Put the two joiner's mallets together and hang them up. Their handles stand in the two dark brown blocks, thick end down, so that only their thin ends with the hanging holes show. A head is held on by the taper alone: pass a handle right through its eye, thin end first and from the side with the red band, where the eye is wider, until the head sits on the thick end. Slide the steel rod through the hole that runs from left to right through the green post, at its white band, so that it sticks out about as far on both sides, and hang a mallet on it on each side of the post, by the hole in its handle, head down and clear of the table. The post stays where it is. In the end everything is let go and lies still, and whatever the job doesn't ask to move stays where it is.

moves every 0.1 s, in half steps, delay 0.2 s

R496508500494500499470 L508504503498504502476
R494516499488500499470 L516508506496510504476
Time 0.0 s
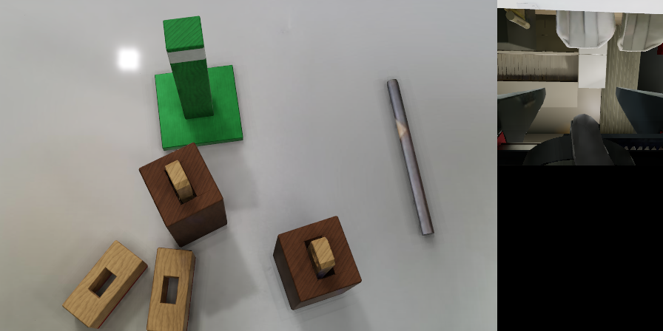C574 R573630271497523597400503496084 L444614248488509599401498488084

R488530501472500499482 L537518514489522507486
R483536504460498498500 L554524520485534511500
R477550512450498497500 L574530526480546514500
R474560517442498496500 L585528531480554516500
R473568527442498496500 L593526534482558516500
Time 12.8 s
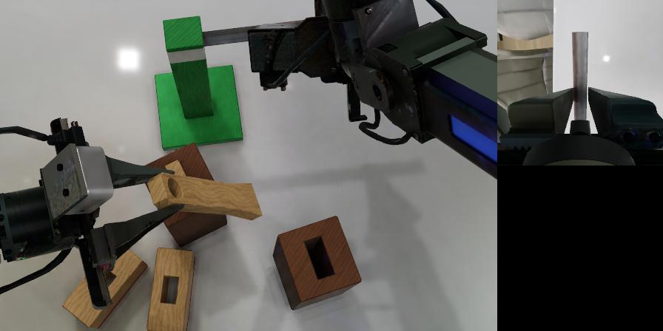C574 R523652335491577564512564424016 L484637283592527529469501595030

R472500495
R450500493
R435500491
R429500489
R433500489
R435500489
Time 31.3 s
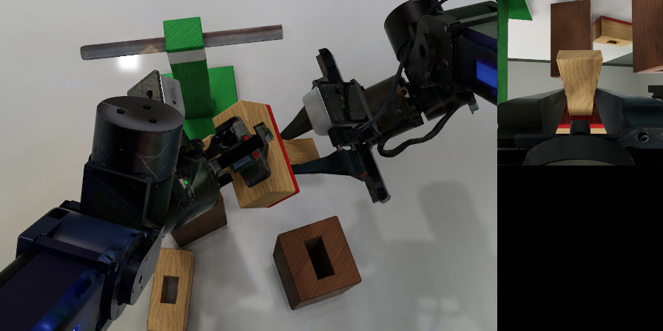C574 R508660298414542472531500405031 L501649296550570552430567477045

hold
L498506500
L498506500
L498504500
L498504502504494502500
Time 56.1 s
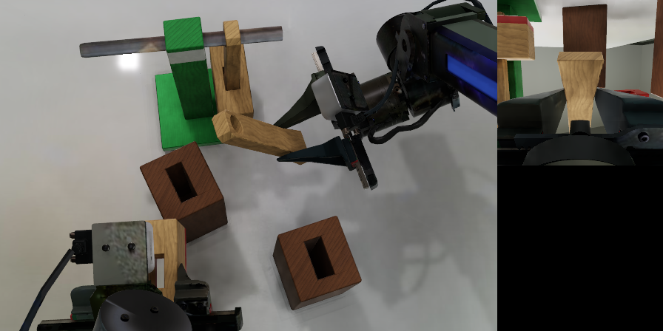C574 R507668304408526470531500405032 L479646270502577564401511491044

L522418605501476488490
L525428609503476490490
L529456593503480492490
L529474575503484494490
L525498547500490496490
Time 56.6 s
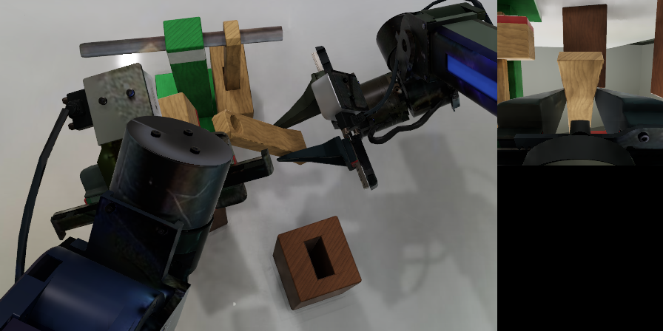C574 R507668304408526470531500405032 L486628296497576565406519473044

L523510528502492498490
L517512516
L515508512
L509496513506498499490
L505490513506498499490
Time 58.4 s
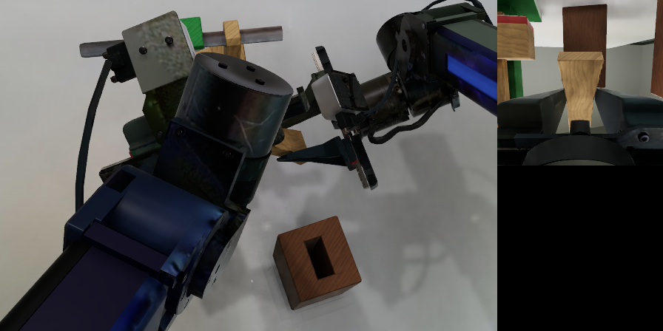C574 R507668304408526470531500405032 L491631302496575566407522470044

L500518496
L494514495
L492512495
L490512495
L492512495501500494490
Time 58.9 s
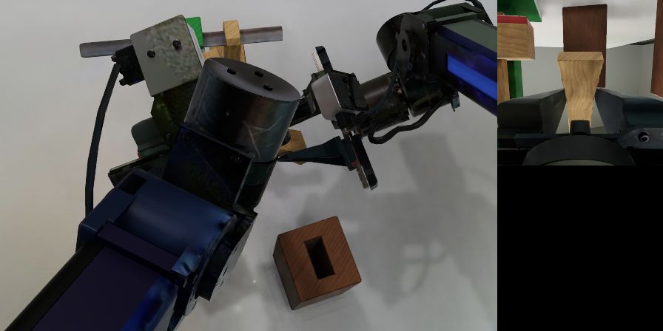C574 R507668304408526470531500405032 L492633302496575566407522470044

L494510495503500490490
L498510496508500479490
L498512496509500471490
L500514498510502465490
L502516498510502465490
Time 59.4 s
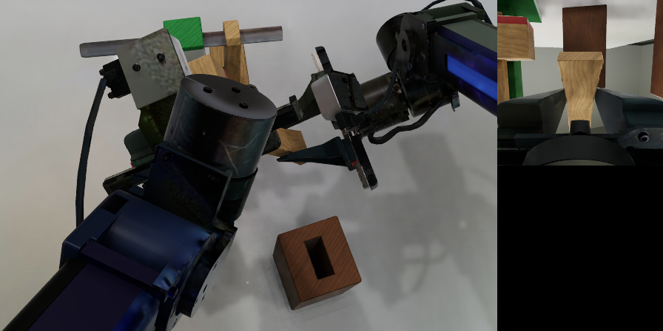C574 R507668304408526470531500405032 L490635301503572570411533470044

L502512498509502471490
L504506498506502479490
L502502498503502488490
L502500498503502494490
hold
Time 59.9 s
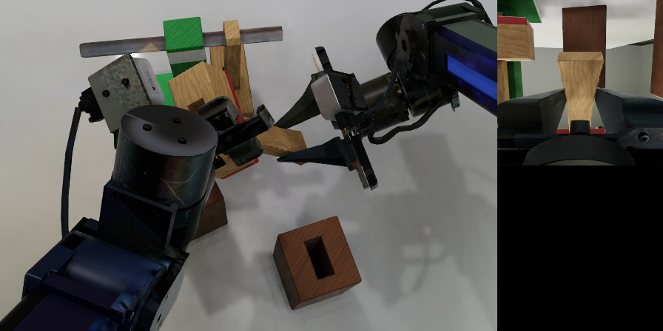C574 R507668304408526470531500405032 L491638301516566574418551472044

hold
hold
hold
hold
hold
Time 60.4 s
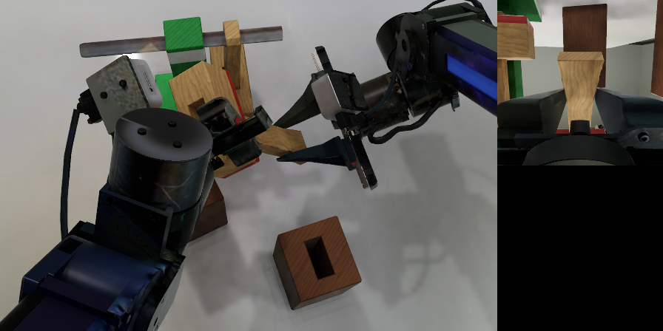C574 R507668304408526470531500405032 L491638301517565574419552473044

hold
hold
L508512501
L516524504500500498490
L529548507
L535562508500498498490
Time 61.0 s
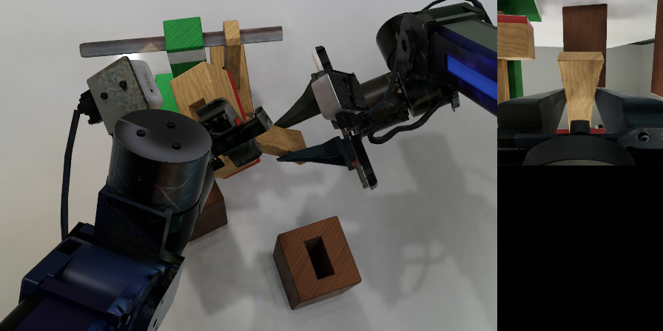C574 R507668304408526470531500405032 L492640302518565574419553474044

L539568510
L539564514
L533552513
L525538511
L513518507500498500519
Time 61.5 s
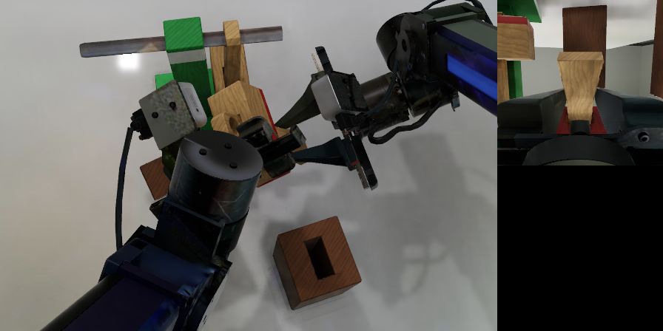C574 R507668304408526470531501405032 L500654303519565574420553473044

L506506505500498500519
L502502502500500500516
L500506498
L500508498
L498510498
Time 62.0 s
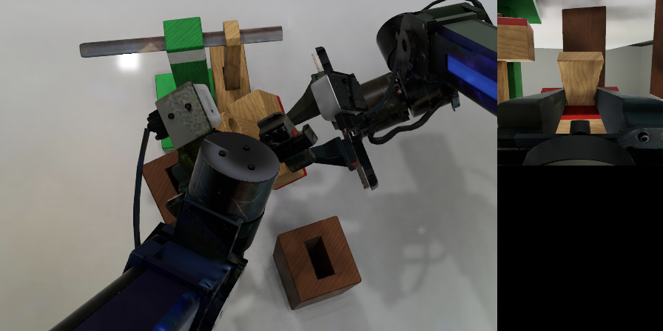C574 R507669304408527470531500405032 L502655305519564575420554474061

L498508496
L498506498504496504500
L496502498508492505500
L490496499521484508500
L488492501533478511500
L484488502539472512500
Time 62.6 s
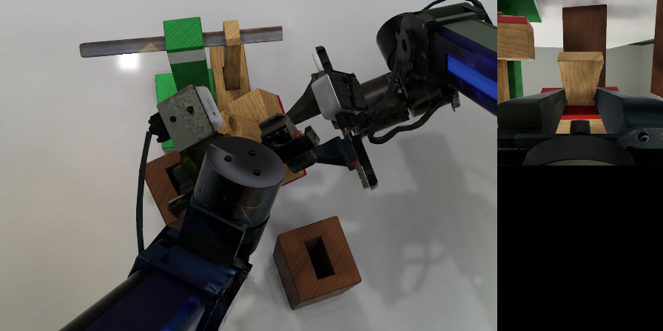C574 R507668304408526470531500405032 L502655304514560578420554474061

L483482504541472512500
L484484502531478511500
L486488501521484508500
L490494501512492505460
L494500497504496502460
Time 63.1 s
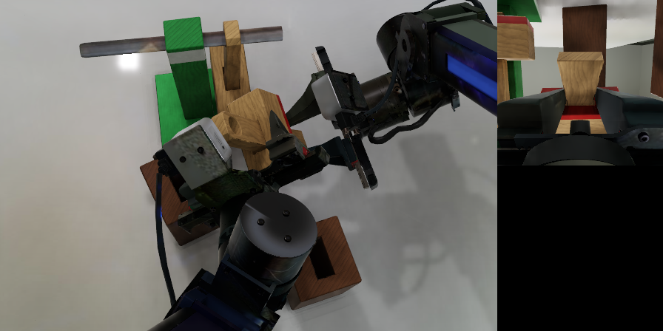C574 R507668304408526470531500405032 L500652305496538592420554474061

L496502496500498502460
L496504496500498502471
L500504496500502500484
R500504498 L500504496500502500485
L502502496500502500485
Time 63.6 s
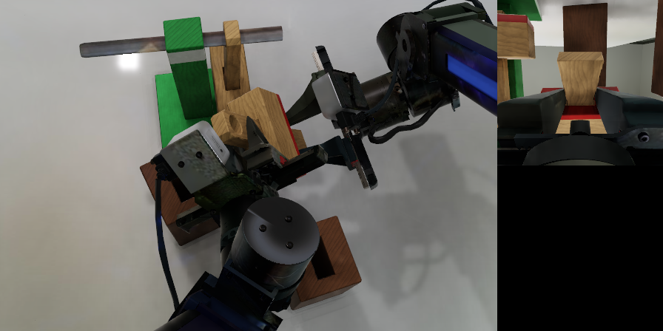C574 R507668304408525470531501405032 L499652306493536593420554473016

L502502498
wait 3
R502502500500500500521
R502502500500500500521
R502502500500500500518
hold
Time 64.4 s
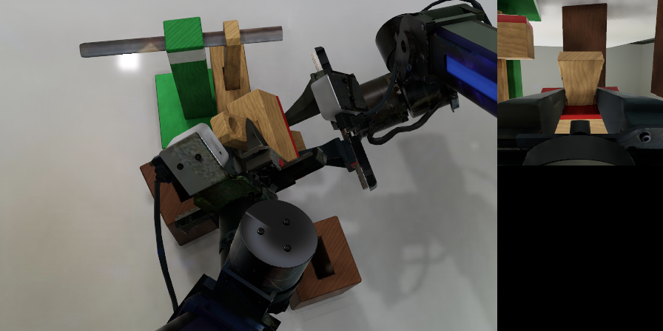C574 R507668304408525470531500405048 L499653305494537593420553474016

hold
hold
hold
L494486499
L488476497
L475454493
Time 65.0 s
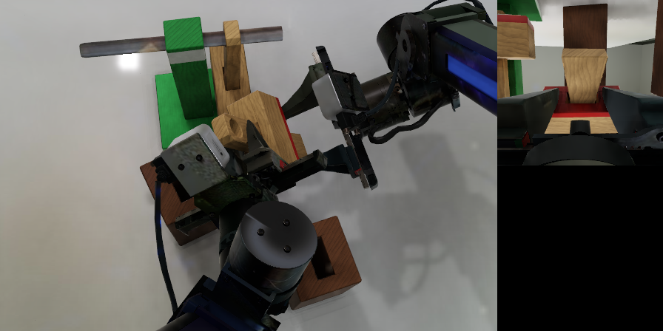C574 R507668304408525470531501405051 L498652305494537593419553474016

L465440492
L459432492
L461434490
L454444493495502506490
L444450498493504509490
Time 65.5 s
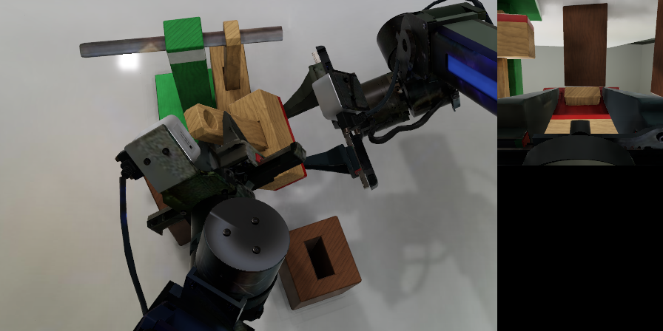C574 R507668304408525470531501405051 L491639302494537593420553474016

R510502501 L417456502488510517490
R518498504 L399458504486516523490
R539496510 L387468507483522528490
R557494514 L387480509483526532490
R554500507 L398502514485528533490
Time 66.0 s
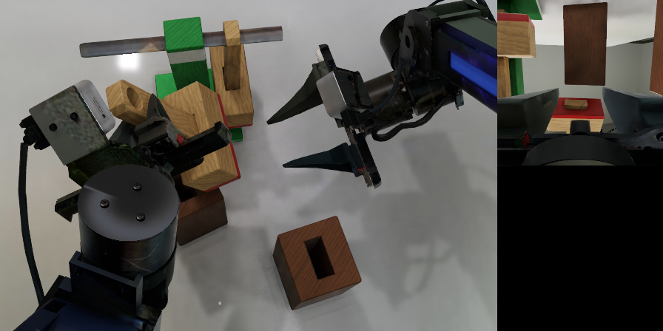C574 R509667306408524470531501405051 L471630303496545589412541476016

R542502502 L411510521491530531490
R521504496 L430524533497532530490
R509504495 L442538540501530528490
R504504496 L458552556507530527490
R502504496 L467558571515528526490
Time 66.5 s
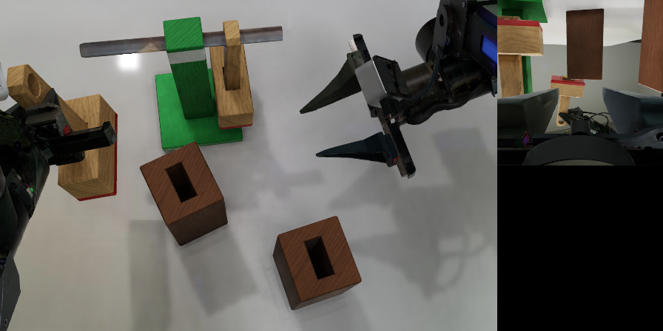C574 R517666307407524471530501405051 L450638307502556583402517491016

R502504496 L485562585522526522490
R504504496 L497562592524524521490
R502504496 L510542581524518517490
L515526568521514512490
L522504544517508508490
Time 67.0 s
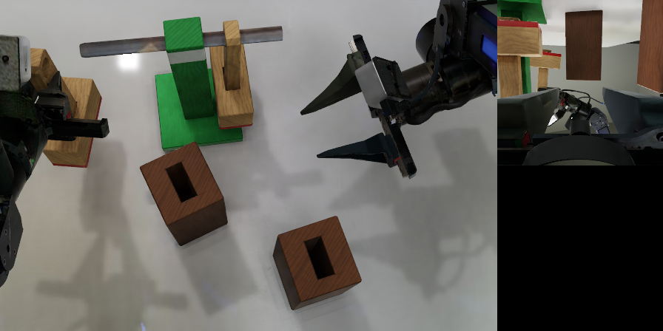C574 R517667307408525470531501405051 L446658323509550586401501510016

L524494524512504503490
L515488514508502503490
L503486510508500501490
L495486510508498501490
L495486510506498501490
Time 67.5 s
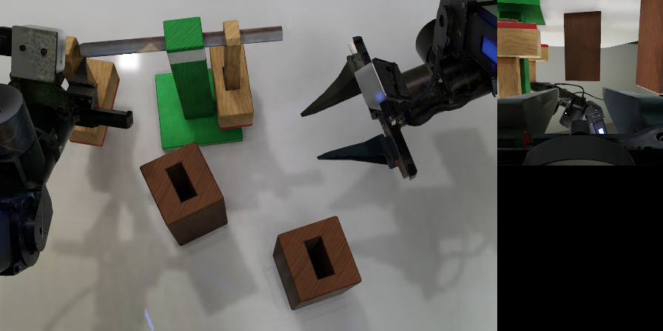C574 R517667307408525470531501405051 L451661328512545588401497515016

L495488508
L495488508
L497490506
L498492504
L498494504
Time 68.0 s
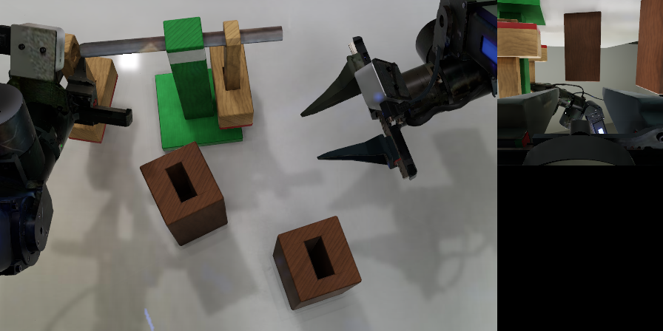C574 R517667307408525470531501405051 L450660328511544589401497514016

L498496502
L498496502
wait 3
L504498498
L506496499
L510498497
L515500495
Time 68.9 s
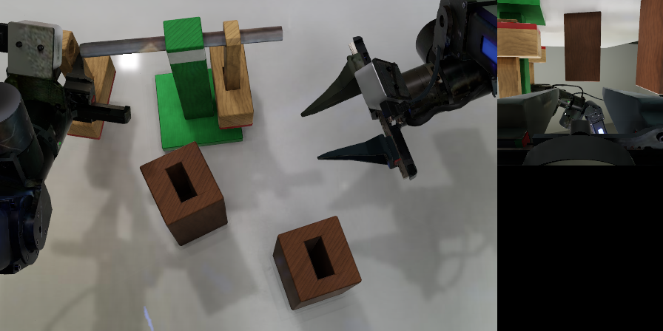C574 R517667307408525470531501405051 L450659329510543590401496513016

L513502493
L511502493
L511502493
L513502491
L511502491
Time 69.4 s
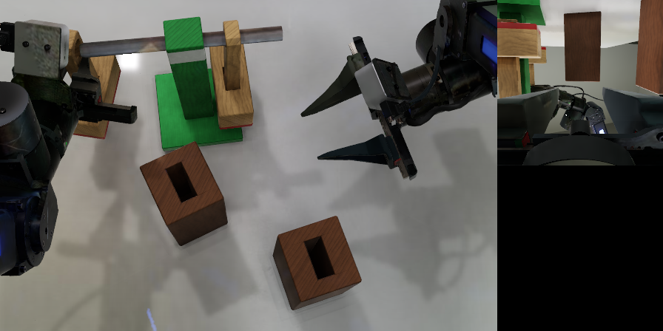C574 R517667307408525470531501405051 L452659329511543590401496513016

L509502493
L509502495
L512502497
L512502497
L512502497
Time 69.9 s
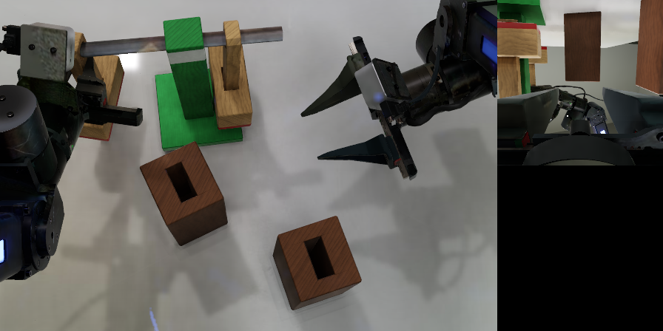C574 R517667307408525470531501405051 L453659328510543590401496513016

L508504497
L506502497
L504502498
L502504496
L502502496
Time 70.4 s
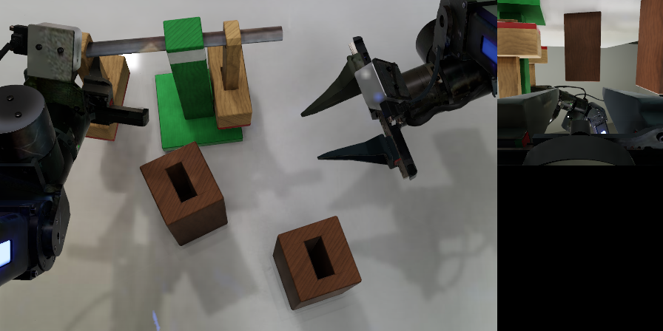C574 R517667307408525470531501405051 L455659328511543590401496514016

L504502498
L502502498
L502502498
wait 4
L502500500502494500490
L504502500502488500490
L508500501502480500490
L510502501502474498490
L514504501500470498490
L520504504502470498490
L527504507500476500490
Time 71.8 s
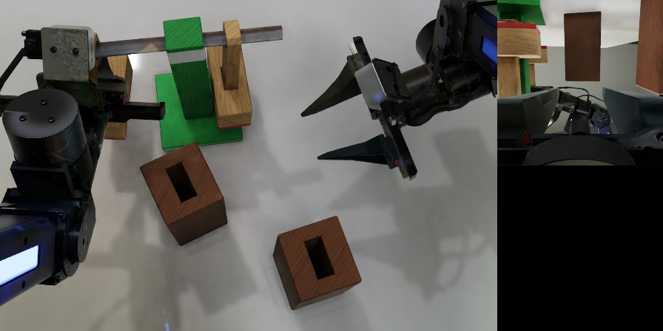C574 R517667307408525470531501405051 L458659328497542591400496499016

L531504507500482500490
L530506505500490500490
L527506507
L521506506
L518506506
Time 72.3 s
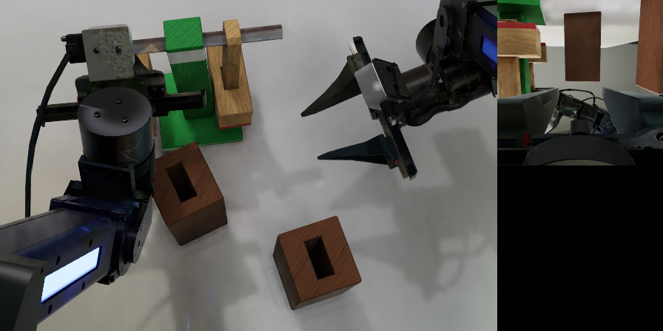C574 R517667307408525470531501405051 L466659329488541590401496488016

L508506503498496502514
L502506502498496502513
L496506502498498502510
L494508499
L494508499
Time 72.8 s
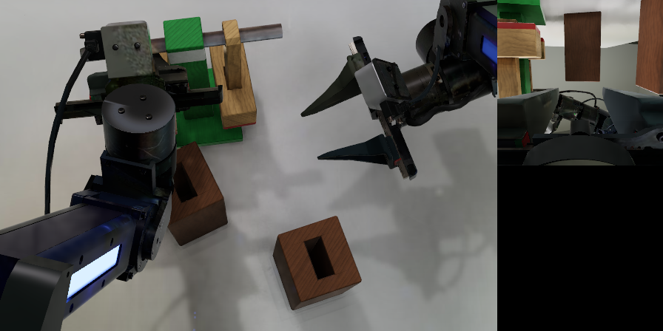C574 R517667307408525470531501405051 L469659330487540590401497487027

L496510500
L497506488
L500500476
L502490456
L508478444
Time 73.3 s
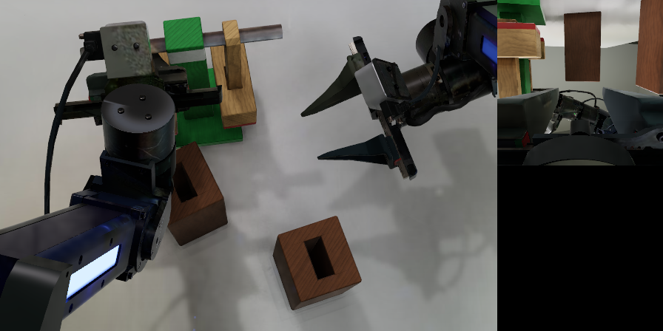C574 R517667307408525470531501405051 L468659328486541590401496487027

L492482439
L474492437
L452502433
L445504432
L457502449
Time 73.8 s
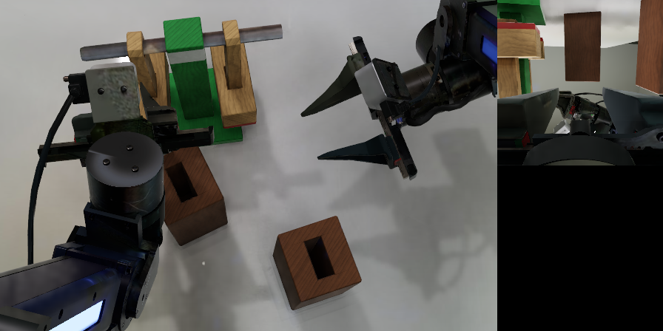C574 R517667307408525470531501405051 L464656314485542590401496486027

L475500467
L494498483
L499500492
L502502496
L503502494
